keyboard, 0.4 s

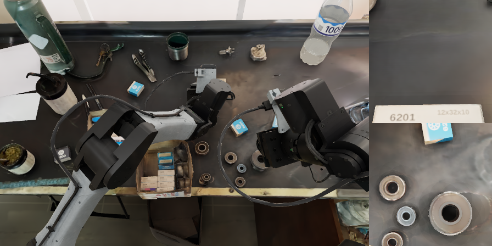R 172 513 242, -14 87 48, 96 0 29, 59. L 41 679 522, 1 40 92, 100 -1 -1, 36. Camera 708, -3 87 49, 100 3 0

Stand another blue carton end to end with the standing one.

L> s1 x5
